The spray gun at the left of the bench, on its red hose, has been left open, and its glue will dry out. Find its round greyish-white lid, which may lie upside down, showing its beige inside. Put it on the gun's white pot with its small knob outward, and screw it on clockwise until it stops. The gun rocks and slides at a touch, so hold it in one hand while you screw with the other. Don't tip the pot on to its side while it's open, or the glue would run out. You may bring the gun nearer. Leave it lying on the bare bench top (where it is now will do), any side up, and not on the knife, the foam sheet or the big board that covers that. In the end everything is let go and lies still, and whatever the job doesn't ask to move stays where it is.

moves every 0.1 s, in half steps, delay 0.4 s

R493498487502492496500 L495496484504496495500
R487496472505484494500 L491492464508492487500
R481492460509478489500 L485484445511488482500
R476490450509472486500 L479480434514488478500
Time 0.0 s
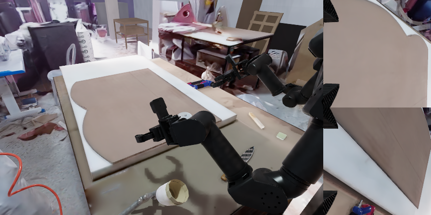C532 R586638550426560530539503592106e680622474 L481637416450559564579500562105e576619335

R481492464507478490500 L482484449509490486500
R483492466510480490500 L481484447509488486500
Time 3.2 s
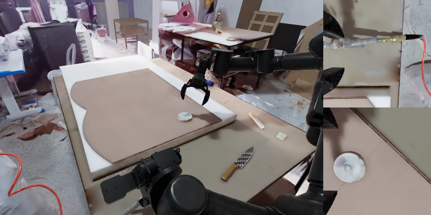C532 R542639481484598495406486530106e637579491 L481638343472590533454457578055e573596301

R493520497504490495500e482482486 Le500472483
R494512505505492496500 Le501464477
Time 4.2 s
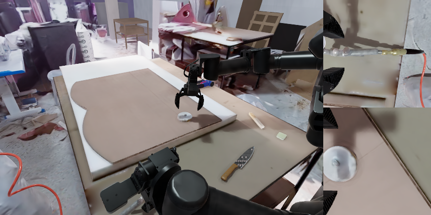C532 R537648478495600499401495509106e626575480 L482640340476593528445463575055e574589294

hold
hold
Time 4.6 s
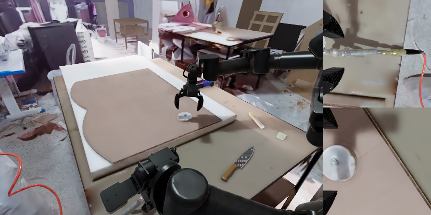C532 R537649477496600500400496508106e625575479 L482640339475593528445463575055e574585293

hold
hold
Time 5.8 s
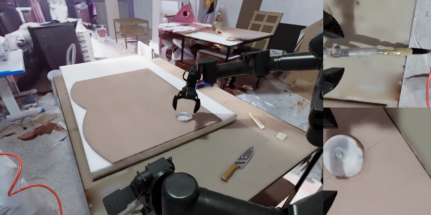C532 R533657484489599501401488509106e625578478 L480654344475593529445462575055e571586295

R502516499 L497514502
R502518499 L498518504
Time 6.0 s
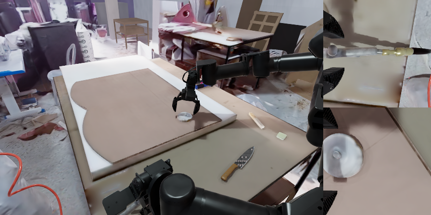C532 R533659485489599501401489509106e625578477 L479656345475593528445462575055e570587296

R502512499 L497512502
R502512499 L498510504
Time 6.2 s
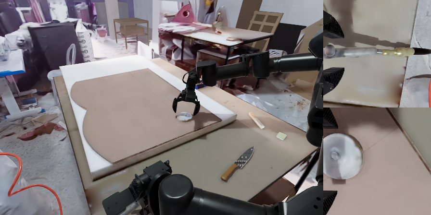C532 R533660485489599501401489509106e625579476 L479658345475593528445463575055e570587297

R502514499 L497512502
R503518498 L498516504
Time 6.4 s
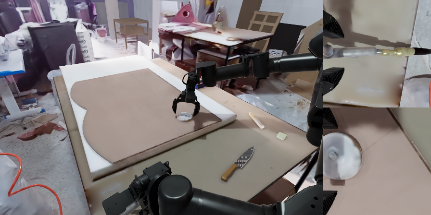C532 R533662485489599501401489509106e624579475 L478660346475593528445462575055e569588298

R503512498 L498510501
R504506499
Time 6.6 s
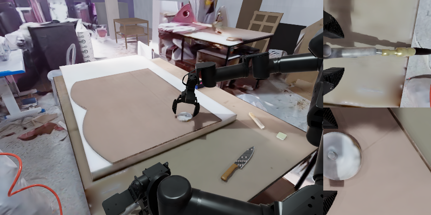C532 R533663485489599501401489509106e624579475 L478660346475593528445463575055e569588298

hold
hold
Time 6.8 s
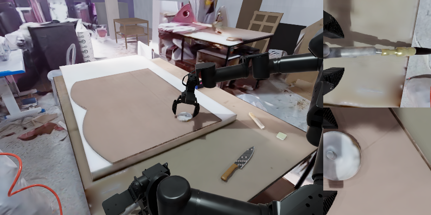C532 R533664485489599501401489509106e624580474 L477662346475593528445462575055e569589299

hold
hold
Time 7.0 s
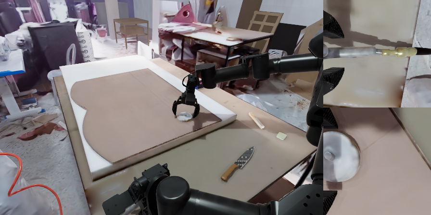C532 R533665485489599501401489509106e624580474 L477662347475593528445462575055e568589300

R504506499500502497500
R510510497499504496500
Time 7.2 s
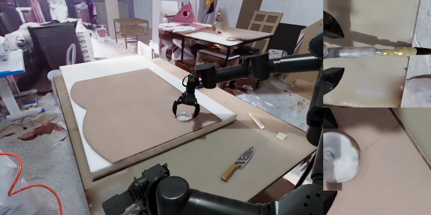C532 R534665485489599501401489509106e624580474 L477662347475593528445462575055e568589300

R507506500499502496460 L500500500500500500460
R502502499500502497460 L500500500500500500460
R500500500502500499460 L500500500500500500460
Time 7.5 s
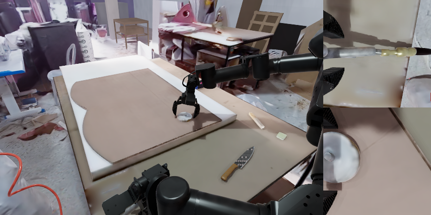C532 R534665485489599501401489509106e624580474 L477663347475593528445463575055e568589300

R504510499500500497460 L500500500500500500472
R504510499500500497460 L500500500500500500480
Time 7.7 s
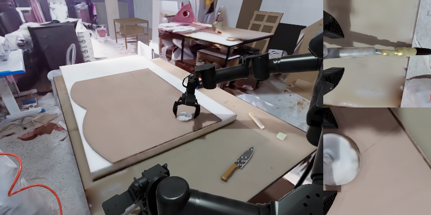C532 R534666485490600501401490511106e624580474 L477663347475593528445463575055e568589300

R504510499499500498460 L500500500500500500480
R504510499 L500500500500500500480
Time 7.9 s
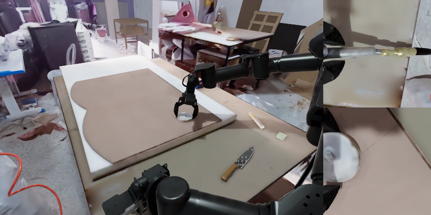C532 R534665484490600501401490511090e623579474 L477663347475593528445463575024e568589300

R509494499 L502492503499500498490
R514480499 L504482505495500496490
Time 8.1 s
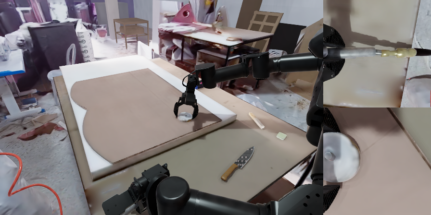C532 R534665485490600501401490511090e623579474 L477663347475593528445463575021e568589300

R520454500 L507468510494500495490
R522438499 L505456516494502495490
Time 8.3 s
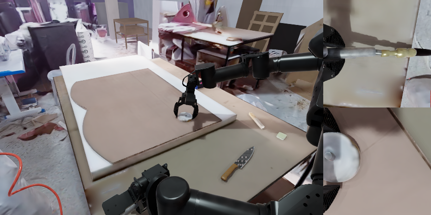C532 R534665485490600501401490511090e623579474 L477663347475593528445463575021e568589300

R525434494 L500448517492502496490
R532436489 L499448518492500496490
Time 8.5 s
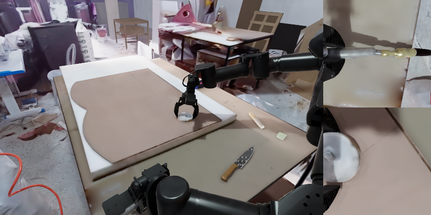C532 R535665484491600501401491511090e624579475 L478663346476593528445463575021e568589300

R526452491e529496533 L496466515
R515470494e518502519 L494480509
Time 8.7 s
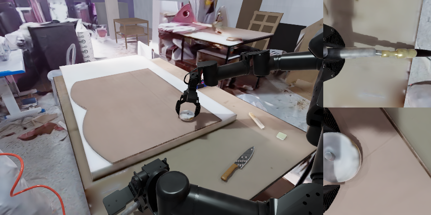C532 R537659484491600501401491511090e627577481 L480660347480595524443469576021e568588300

R514484492 L495490504e496478491
R513488498 L495490504e496474491
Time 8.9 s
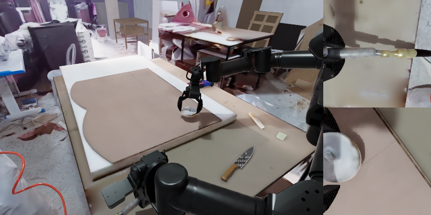C532 R540653484491600501401491511090e631575486 L481656348483596520443474578021e566587300

R512488499 L497492500
R510486500 L498494501
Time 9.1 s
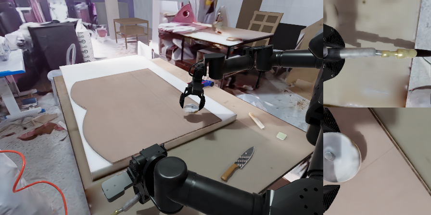C532 R542648483491600501401491511090e633574489 L481654349483597519443475578021e566586301

R509486499 L497492502
R507486500 L497494502
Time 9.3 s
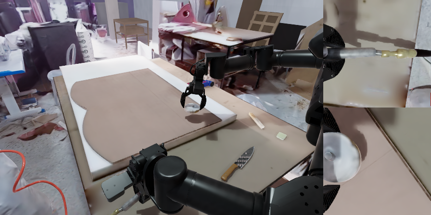C532 R543647482491600501401491511090e634574490 L480654349483597520443474578021e565585300

R506492501 L498496501
R504496502 Le496486495
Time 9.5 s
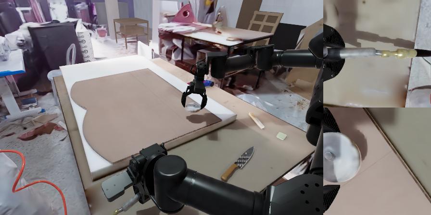C532 R544646482491600501401491511090e635574491 L480654349483597519443475578021e565584300

Le498488497
hold
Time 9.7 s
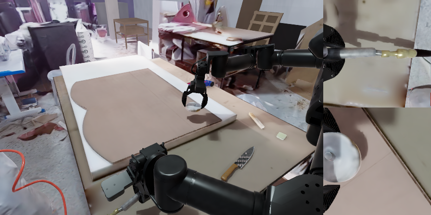C532 R545645482491600501401491511090e636574492 L480653349483597519443474578021e565584300

hold
hold
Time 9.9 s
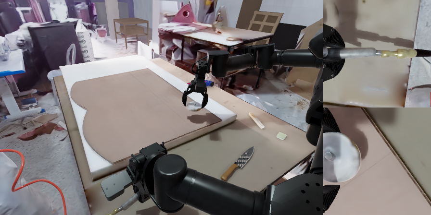C532 R545644482491600501401491511090e636573492 L480653349482596520443474578021e565583299

hold
hold
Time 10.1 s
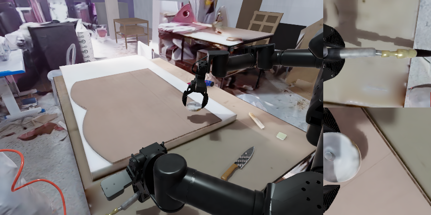C532 R545644482491600501401491511090e636573492 L480653349482596520443474578021e565582299

hold
hold
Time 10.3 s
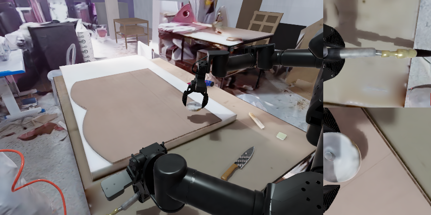C532 R545644482491600501401491511090e636573492 L480653349483597519443474578021e565582299

hold
R506492495501490502490 L514500519498500501490
R512484489502482503490 L528500539496500501490
R516480488505476504490 L540500555
R518478487505474504490 L542500558497500502490
R518478487504474505490 L542498558e505500496
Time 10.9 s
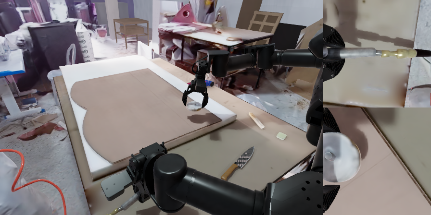C532 R546644482491600501401491510090e637573493 L480653350482597519443474578021e565582299

R516478488504474505490 L545498559496502501490e497496500
R516478488505474506490 L544500557494502502490
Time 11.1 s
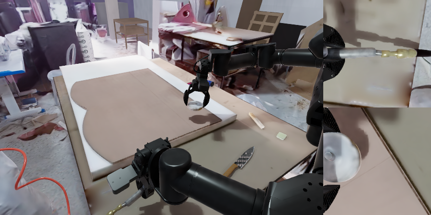C532 R547642481489599501401489503090e639572494 L484653354482597518443475578021e566583298

R515478487505474506490 L543500560
R517480485504474505490 L545498562497502502490
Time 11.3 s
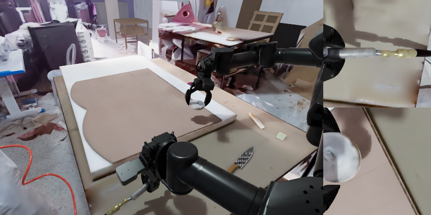C532 R549639479488599501401488493090e641571497 L488653360481597517442475578021e567584298

R517478485504474505490 L547498565496502501490e487510519
R515478487504474505490 L545498566e484506522
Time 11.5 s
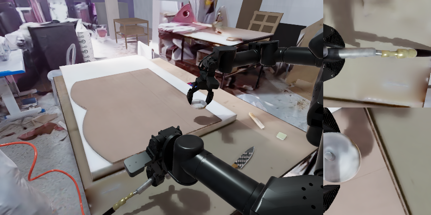C532 R551638478487599501402487486090e643571498 L491653364481597515442477578021e567584298

R515478487503474508490 L542496561496502501490
R515476487503474508490 L543498563496500501490
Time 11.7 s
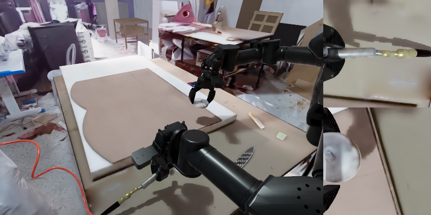C532 R553635476484599501404485475090e646569500 L496653371480597513442478579021e567586299

R516476488504474505490 L544496564498500501490e484520536
R515476487504474505490 L541494564498502504490e481512536
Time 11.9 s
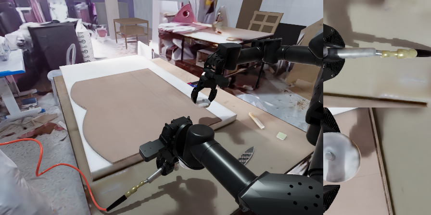C532 R555633475483599501408484465090e648568502 L501653377480597512442479579021e566588302

R515478484503474508490 L542494561495502504490
R515478484503476508490 L544496564
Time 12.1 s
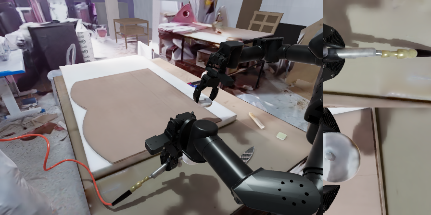C532 R557630473481598500412482457090e650567503 L505653383480598509442481579021e564590305

R515478487504476505490 L544498567498502501490
R514478485504474505490 L541496564495502504490e450466551
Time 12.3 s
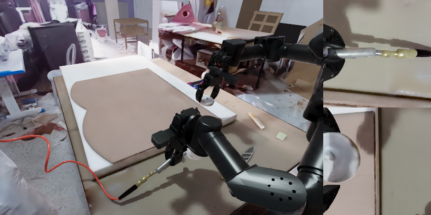C532 R558629472479598500415482450090e651566504 L509653388480598509441481579021e563592307

R513480483504474505490 L540494562495502504490
R514482482505474506490 L539492561495502504490
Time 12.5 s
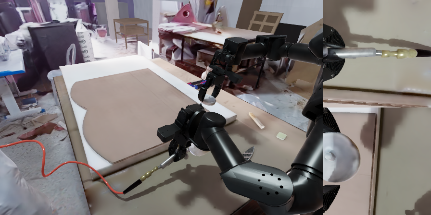C532 R560626470477597498422480441090e653564505 L514652395479598507442482579021e561594313

R514484482505474506490 L543494566
R513484483504474505490 L541494564497504502490
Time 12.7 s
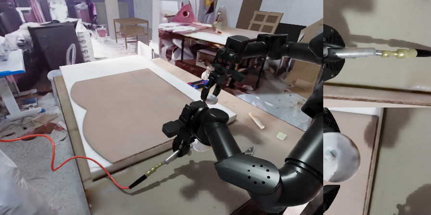C532 R562624469476597498428480433090e655563506 L519653401479598506441483579021e558593317

R513484481505472506490 L542506561e474480576
R514484478506468508490 L541514559
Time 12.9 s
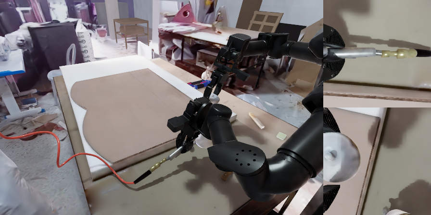C532 R563622467474597497435480427090e655562507 L523653406478598504441484579021e553590323

R511490482504476505490 L528512542498502504490
R510490480505476506490 L521514532e492492543
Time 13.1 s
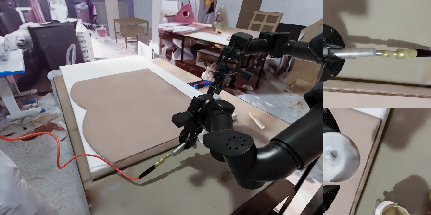C532 R565620465473596496443480420090e656561507 L527652412478598502441485579021e550587330

R513488473507466507490 L518516531e493490542
R515488467509462509490e493504497 L517512530
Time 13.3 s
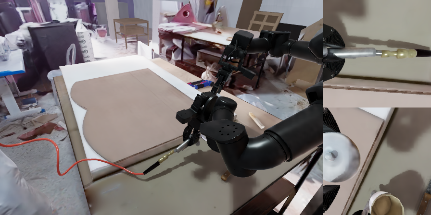C532 R567619463471596494452480414090e657560507 L532654418478598502441485580021e548586337

R513492466509462509490e492506496 L513510525
R513498461507462507490 L510508520
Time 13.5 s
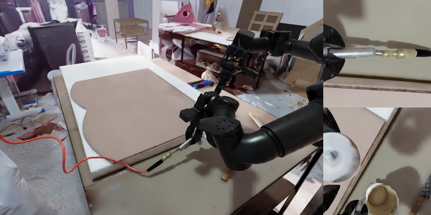C532 R567618462470595494458481411090e657560507 L534655421478598501442486580021e547587341

R511500460509462509490 L511508519e493484525
R509500459509462509490 L507504513e490474520
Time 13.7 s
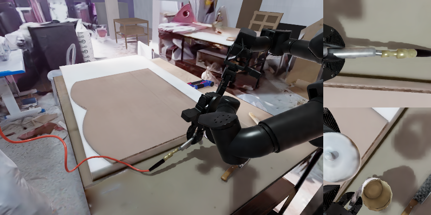C532 R569616459468594493472483405090e657559507 L537657424477597501441486580021e546586346

R512500459509462509490 L506502505
R511502460509462509490 L506504501
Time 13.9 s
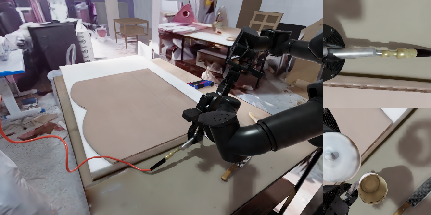C532 R571616456466594491486486402090e656559507 L538658426477597501441486580021e547586348

R511502457509462509490 L506504501
R513504456509462509490 L506504501e493476510
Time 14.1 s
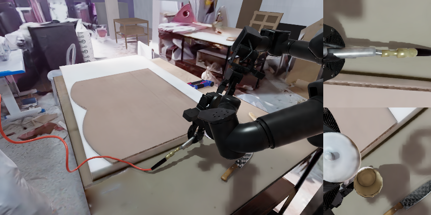C532 R572616452465593490500489401090e655559507 L538659427477597502441485579021e546584350

R513504456509462509490 L506504501e489470513
R511504457509462506490 L506502501
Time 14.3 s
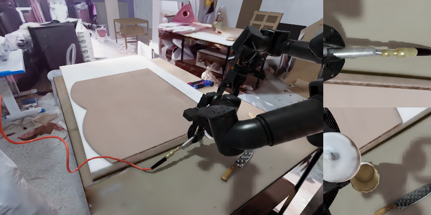C532 R573616448463592488514493401090e653559506 L538658428477597502441485579021e545583351

R513504456509462506490 L504502499
R507502473505478504490
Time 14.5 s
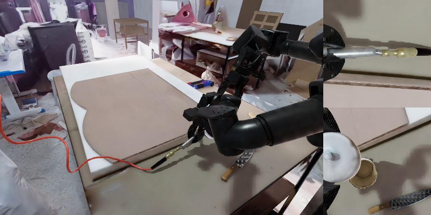C532 R574616445461591486527497404090e651560505 L538659428477597502441484579021e545582351

R508502477502480503490
R508504474506476505490 Le495480506
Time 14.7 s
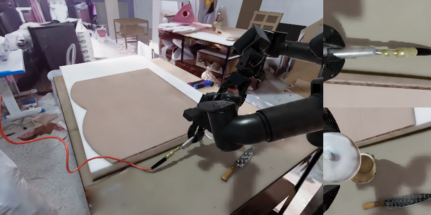C532 R575616441461591485540502408090e649560504 L538659428476597502441484580021e544580352

R510504470505476504490e491490494 Le493478507
R508502480501484502490e498480501
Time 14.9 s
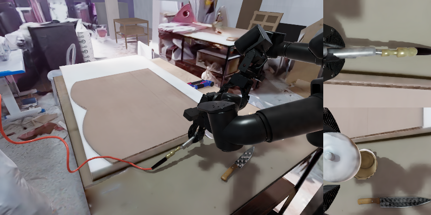C532 R576616438461590483549505413090e647561503 L539659428477597502442485580021e544580352

R503500490504490502490
R505502489504488502490
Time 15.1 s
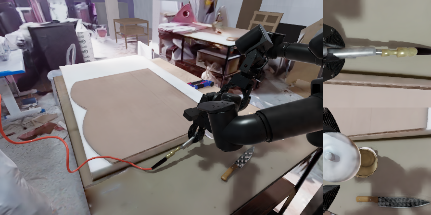C532 R576617436460590482556508417090e646562502 L539659428477597502442485580021e544579352

R508504484504484502490
R507502483502484503490e498482501
